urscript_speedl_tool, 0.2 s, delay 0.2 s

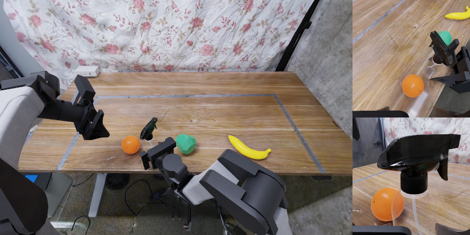R -108 588 376, -57 5 82, 82 0 57, 74. L -259 445 370, 61 68 42, 57 -1 -82, 73. Camera 632, -1 73 68, 100 1 0

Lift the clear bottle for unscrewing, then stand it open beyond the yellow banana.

speedl(in_tool([0.004, 0.000, -0.003, 0.00, 0.00, 0.00]), a=5) # right
rq_move(0) # right
speedl(in_tool([0.000, 0.000, 0.000, 0.00, 0.00, 0.00]), a=5) # left
rq_move(0) # left
